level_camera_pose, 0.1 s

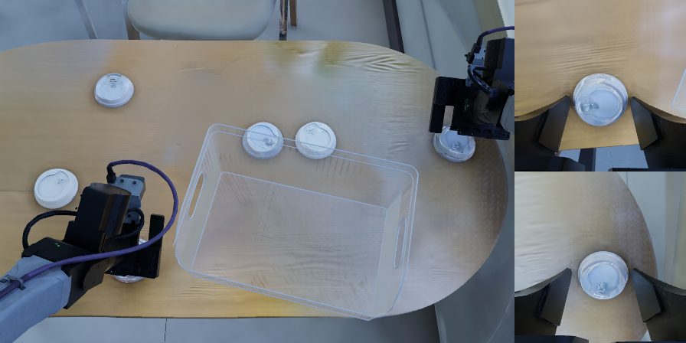R 388 817 490, 7 86 50, 99 0 -13, 87. L -225 829 243, 7 87 48, 99 1 -15, 87. Camera 848, 0 90 44, 100 0 0
R597704372507586550599500487087 L444707311507587548599501485087

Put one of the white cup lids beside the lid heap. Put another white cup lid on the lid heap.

R597707370507588548599500487087 L444707311507587548599501485084
